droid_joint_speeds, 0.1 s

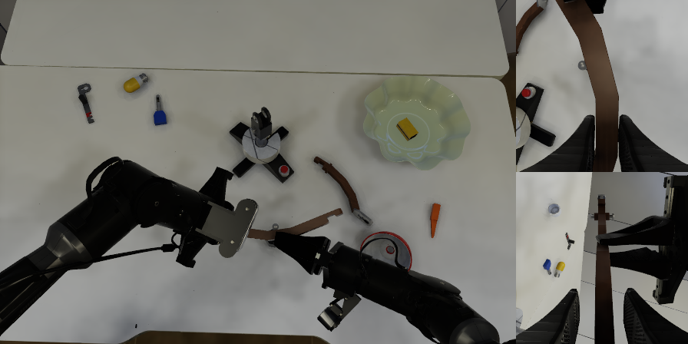R joints 18 90 -29 -60 -60 -75, 262 -46 207, 35 91 -20, -16 27 95, 27. L joints -35 94 -75 -18 56 85, 284 43 196, 11 -41 -90, -91 32 -25, 14. Camera 106 -16 863, 38 3 -93, 9 -100 0

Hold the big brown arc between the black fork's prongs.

[0.09, 0.07, -0.06, 0.09, 0.04, -0.03, 0.72, 0.00, 0.00, 0.00, 0.00, 0.00, 0.00, 1.00]
